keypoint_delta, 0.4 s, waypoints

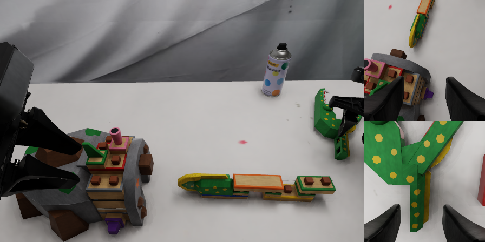R 372 410 383, -9 99 8, 93 11 -34, 43. L -156 237 188, 60 77 22, 22 11 -97, 43. Camera 471, -3 68 73, 100 5 0

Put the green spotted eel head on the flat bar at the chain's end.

R500505504495499504503500501 L500500500501500496499499504
